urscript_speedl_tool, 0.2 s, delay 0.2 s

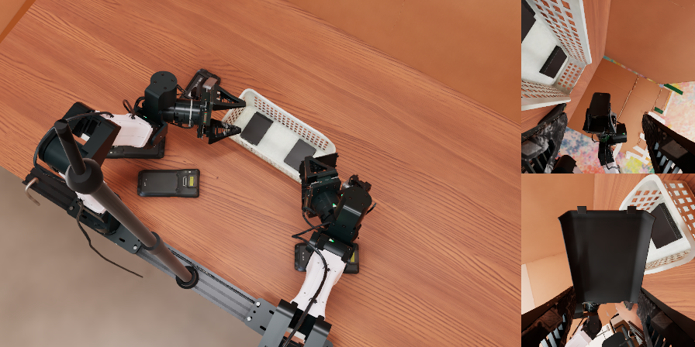R 108 1229 368, -35 39 85, -4 90 -43, 59. L -49 1235 500, 99 14 -5, 15 -90 41, 82. Camera 1394, 0 96 28, 100 0 0

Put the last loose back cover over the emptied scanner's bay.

speedl(in_tool([-0.048, -0.003, 0.061, 0.28, -0.61, -0.10]), a=5) # right
rq_move(116) # right
speedl(in_tool([-0.058, 0.034, 0.057, -0.05, -0.57, 0.45]), a=5) # left
rq_move(39) # left
